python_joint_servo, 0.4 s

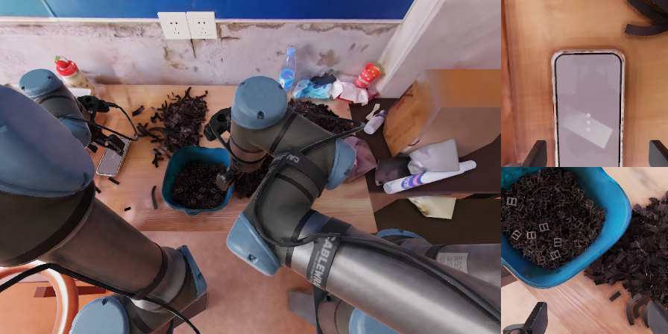R joints -32 -78 -123 -61 89 13, 339 8 194, 12 12 -99, 71 -71 0, 88. L joints -54 -105 -117 -48 92 43, 481 461 49, 1 1 -100, -13 -99 -1, 88. Camera 81 -13 757, 44 0 -90, 0 -100 0
right.servo_j([-0.560, -1.358, -2.142, -1.065, 1.554, 0.222])
right.gripper.move(0.088)
left.servo_j([-0.944, -1.828, -2.044, -0.838, 1.603, 0.751])
left.gripper.move(0.088)

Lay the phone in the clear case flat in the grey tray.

left.servo_j([-0.952, -1.900, -2.044, -0.759, 1.609, 0.742])
